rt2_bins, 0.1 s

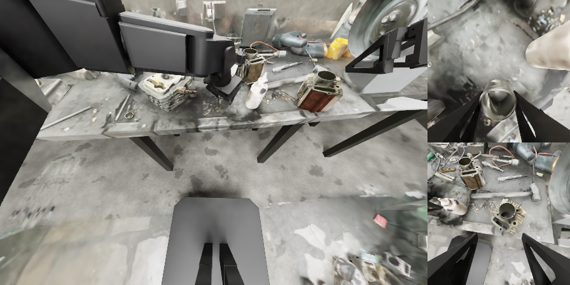R 520 -327 183, 62 17 -77, 26 -97 0, 79. L 575 -10 32, 22 -19 -96, -64 -77 0, 51. Base. Camera 215 24 333, 50 1 -87, 2 -100 1

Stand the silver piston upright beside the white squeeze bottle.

0 128 128 128 128 128 128 52 128 128 128 128 128 128 76 128 128 128
